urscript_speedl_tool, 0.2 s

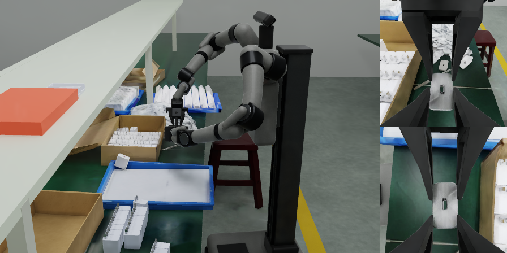R -60 696 1881, 0 87 -49, -100 -1 -2, 25. L -59 696 1842, -2 24 97, 100 0 2, 25. Camera 835, 0 34 94, 100 0 0

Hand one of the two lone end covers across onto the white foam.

speedl(in_tool([-0.002, 0.003, -0.002, -0.05, 0.00, -0.01]), a=5) # right
rq_move(135) # right
speedl(in_tool([-0.006, -0.002, -0.001, 0.00, -0.01, -0.02]), a=5) # left
rq_move(255) # left
